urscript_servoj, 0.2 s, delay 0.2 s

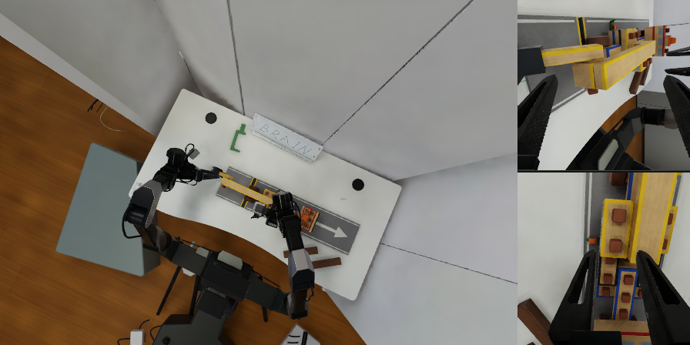R joints 35 120 -104 54 15 -58, 322 -57 170, 0 38 -93, 100 7 3, 38. L joints 7 109 -48 -8 -60 -18, 363 230 158, 35 -83 -44, -10 -50 86, 94. Camera 330 -4 1430, 10 4 -99, 41 -91 0
servoj([0.6152, 2.0971, -1.8110, 0.9511, 0.2569, -1.0119]) # right
rq_move(155) # right
servoj([0.1309, 1.9031, -0.8420, -0.1328, -1.0546, -0.3165]) # left
rq_move(11) # left

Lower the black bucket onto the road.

servoj([0.6512, 2.2809, -2.2092, 1.0809, 0.3292, -0.8889]) # right
rq_move(156) # right
servoj([0.1651, 1.9526, -0.8029, -0.2486, -1.1111, -0.1161]) # left
